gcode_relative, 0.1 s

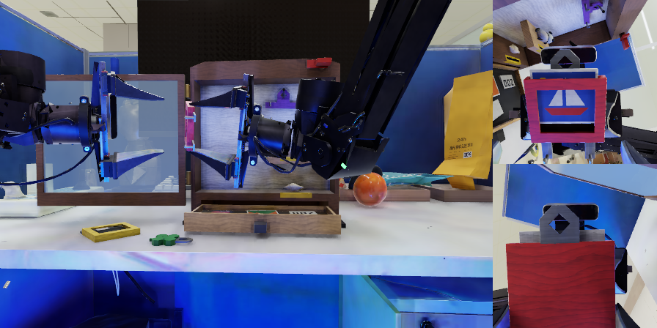R 440 60 163, 13 98 13, 27 9 -96, 65. L 438 118 166, 36 -93 1, -26 -10 96, 77. Camera -39 -17 124, 100 0 -3, 0 -100 0

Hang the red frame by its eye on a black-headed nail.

T1 G91 G1 X0.0 Y0.0 Z0.0 A0.0 B0.0 C0.0 S24.6
T2 G91 G1 X2.1 Y-7.3 Z0.6 A-0.1 B-0.1 C-0.1 S77.8
